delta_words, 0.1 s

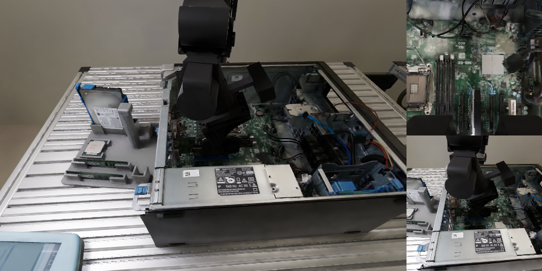R 31 355 320, 39 92 0, 7 -4 -100, 12. Camera 451, 1 73 69, 100 -2 0

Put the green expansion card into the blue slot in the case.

R left 1 down 5 near 1 tipaway 0 close 12
